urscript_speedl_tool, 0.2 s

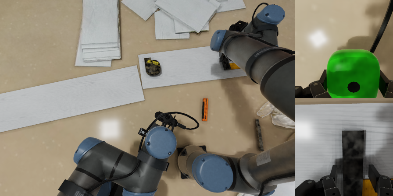R 434 732 406, 0 100 1, 99 0 13, 50. L 32 675 -15, 0 100 1, 90 1 -45, 72. Camera 761, 0 97 24, 100 0 0

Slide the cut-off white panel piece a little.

speedl(in_tool([-0.044, 0.000, -0.087, 0.00, 0.00, 0.00]), a=5) # right
rq_move(109) # right
speedl(in_tool([0.132, -0.018, 0.000, 0.00, -0.01, -0.24]), a=5) # left
rq_move(160) # left
